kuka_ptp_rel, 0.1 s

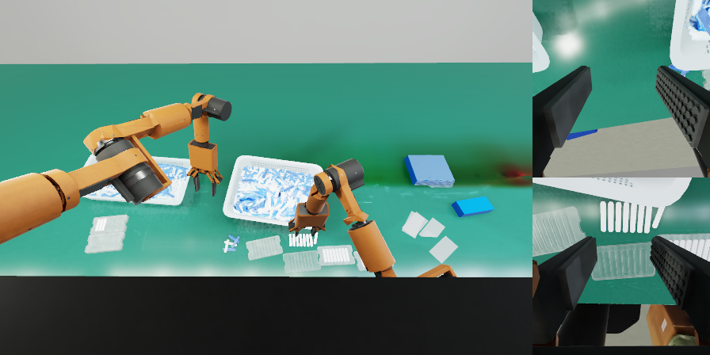R joints 120 -96 -113 -80 6 108 24, 352 -122 142, 2 0 -100, 3 -100 0, 46. L joints -143 -108 141 -10 -39 83 -11, 502 219 155, -33 10 -94, -28 -96 0, 54. Torso joints 65. Base. Camera 60 0 942, 53 0 -85, 0 -100 0

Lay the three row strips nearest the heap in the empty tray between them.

R: PTP_REL {A1 0.05, A2 0.00, A3 -0.10, A4 0.38, A5 0.21, A6 -0.28, A7 0.16}
R: GRIP(45.0)
L: GRIP(53.7)
